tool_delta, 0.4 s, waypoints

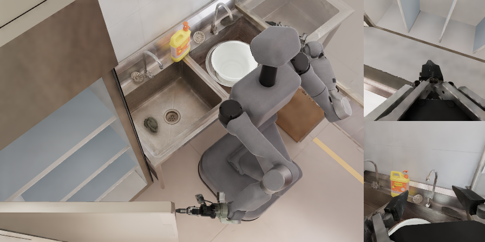R 451 1386 1195, -86 1 50, 49 -23 84, 87. L -35 1490 216, -98 -19 -2, -19 96 22, 0. Camera 1673, 0 91 41, 100 0 0

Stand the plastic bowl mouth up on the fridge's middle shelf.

R500500500500500500501 L633571470480533492500
